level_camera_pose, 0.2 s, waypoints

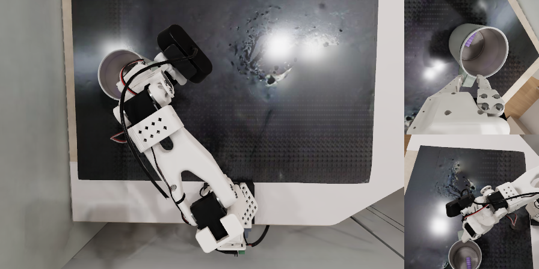R -116 429 59, -19 93 30, -63 -35 70, 21. Camera 544, -6 100 -8, 100 6 0
R471607265481593530437465570021

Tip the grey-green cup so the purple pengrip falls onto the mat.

R473606264476589539462455581020
